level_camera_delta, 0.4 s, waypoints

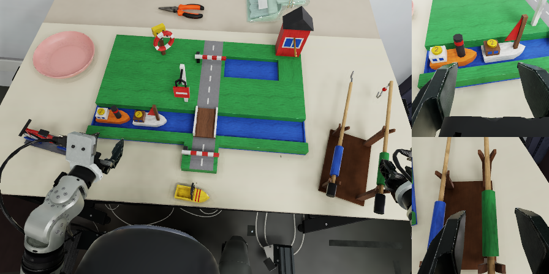R 396 519 172, 26 59 77, 94 2 -33, 44. L -224 549 246, 22 36 90, 97 2 -24, 56. Camera 660, 0 91 42, 100 0 0

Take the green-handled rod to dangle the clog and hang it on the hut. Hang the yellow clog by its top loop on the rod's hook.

R503500499499501499501 L551507467500569497501
